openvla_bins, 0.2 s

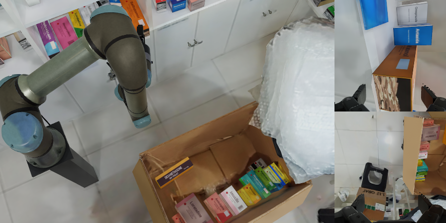R 201 439 609, 44 12 89, -45 -83 33, 88. L -119 -359 1434, -6 -77 63, -2 -63 -78, 88. Camera 1853, 0 -35 -93

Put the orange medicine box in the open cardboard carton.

128 128 128 128 128 128 255 128 125 129 155 131 135 216
